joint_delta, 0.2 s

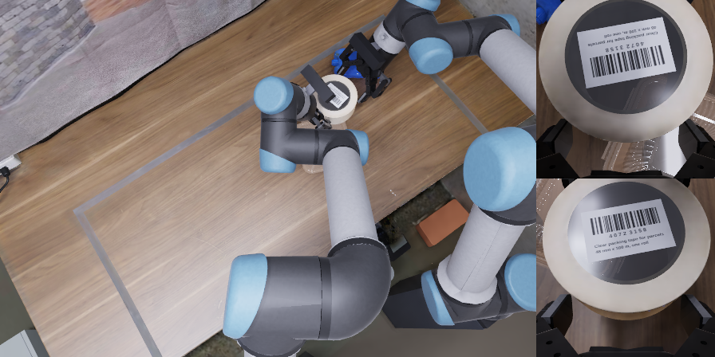R joints -205 -67 98 -107 -63 -118, 598 -259 128, 0 49 -87, 100 0 0, 79. L joints -217 -57 93 -144 -113 49, 597 -150 120, 0 -49 -87, -100 -1 0, 79. Camera 238 248 1252, 24 -16 -96, -57 -82 0

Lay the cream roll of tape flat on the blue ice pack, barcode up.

R492515481511500490501 L491513473506500494499
